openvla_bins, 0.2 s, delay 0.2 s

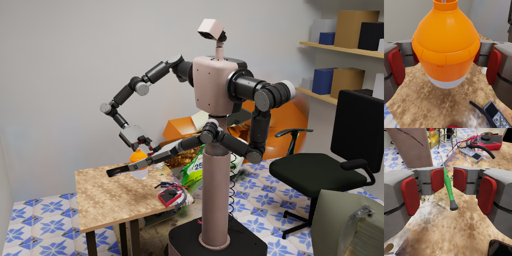R -208 186 1953, 67 68 -31, -63 29 -72, 14. L -274 175 1672, -81 32 48, 40 -28 87, 73. Base. Camera 912, 0 -94 -34

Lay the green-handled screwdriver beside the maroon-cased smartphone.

125 131 117 122 138 133 35 128 128 128 128 128 128 172 128 128 128
